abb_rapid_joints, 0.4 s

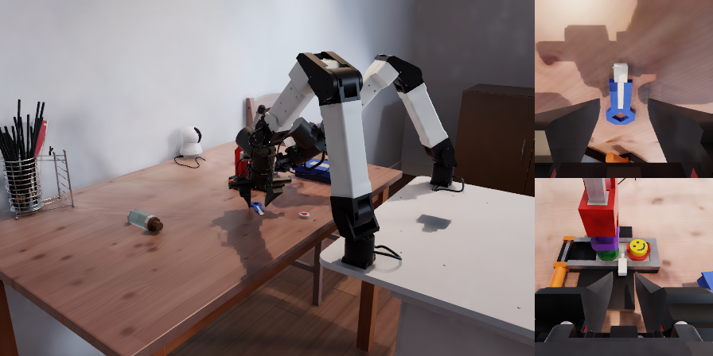R joints 46 122 73 1 40 33, 426 -17 60, 82 -7 -57, -8 -100 0, 26. L joints -17 102 57 -23 8 22, 357 174 19, 30 -24 -93, 63 78 0, 44. Camera -343 1109 502, 55 -77 -33, -81 -58 1
T_ROB_R: MoveAbsJ [45.5,121.9,72.9,1.1,40.2,33.2], vmax, fine, tool0;
T_ROB_R: g_MoveTo 26.1;
T_ROB_L: MoveAbsJ [-16.6,102.1,57.1,-22.8,8.3,21.8], vmax, fine, tool0;
T_ROB_L: g_MoveTo 44.2;

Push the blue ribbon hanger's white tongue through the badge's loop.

T_ROB_R: g_MoveTo 26.4;
T_ROB_L: MoveAbsJ [-16.7,103.4,56.2,-20.6,8.3,21.7], vmax, fine, tool0;
T_ROB_L: g_MoveTo 44.8;
